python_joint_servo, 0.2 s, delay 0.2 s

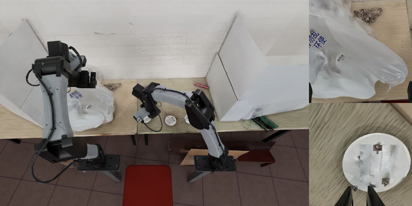R joints 54 127 102 -65 1 -79, 257 42 35, 1 0 -100, 74 67 1, 17. L joints 12 76 98 -83 6 10, 274 341 306, 49 0 -87, 1 -100 1, 98. Camera -186 41 867, 54 -2 -84, 0 -100 3
right.servo_j([0.935, 2.210, 1.782, -1.133, 0.010, -1.381])
right.gripper.move(0.017)
left.servo_j([0.217, 1.331, 1.714, -1.454, 0.109, 0.180])
left.gripper.move(0.098)

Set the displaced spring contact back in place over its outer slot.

right.servo_j([0.939, 2.203, 1.774, -1.125, 0.003, -1.373])
right.gripper.move(0.016)
